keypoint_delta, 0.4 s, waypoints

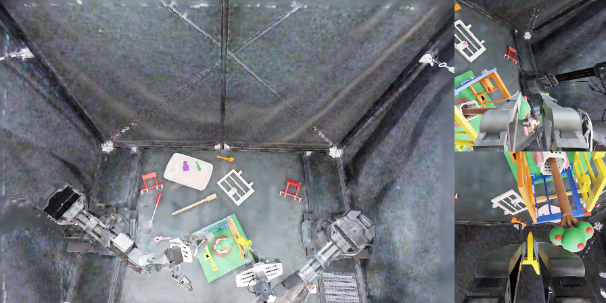R 99 967 91, -23 74 64, -97 -9 -24, 6. L -38 911 137, 80 41 43, 54 -81 -24, 23. Camera 1249, 3 90 44, 100 -3 0

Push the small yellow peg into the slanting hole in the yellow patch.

R495487523471457532488468526 L492516493507461497517442522
